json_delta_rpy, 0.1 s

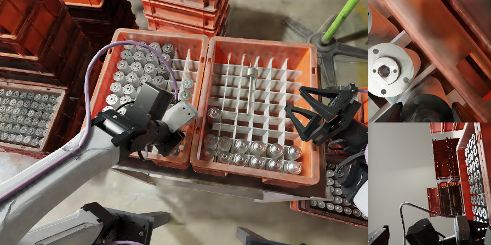R 329 -172 225, 52 85 -1, -10 5 -99, 68. L 263 94 88, 30 -27 -92, -64 -76 2, 34. Camera 94 -15 666, 33 15 -93, 17 -98 -10

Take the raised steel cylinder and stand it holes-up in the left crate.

{"right": {"grip": 0.76}, "left": {"grip": 0.20}}
